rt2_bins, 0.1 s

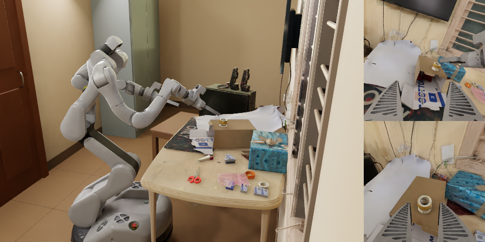R 600 133 240, 74 38 -56, 46 -89 0, 68. L 351 251 246, 95 -3 -32, 8 -95 30, 119. Camera 573 -1834 894, -9 94 -34, 100 9 0

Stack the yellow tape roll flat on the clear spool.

1 128 128 128 128 128 128 108 128 128 128 128 128 128 3
